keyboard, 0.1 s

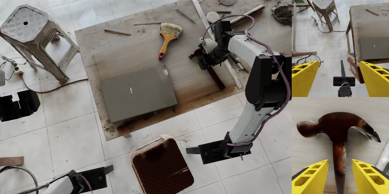R 300 797 414, -7 99 12, 89 1 45, 51. L -374 499 134, -10 88 46, 97 -1 23, 94. Camera 817, 0 96 29, 100 0 0

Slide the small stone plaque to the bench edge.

R> r10 s4 k1 z2 L> d7 f8 w7 k1 e4 j1
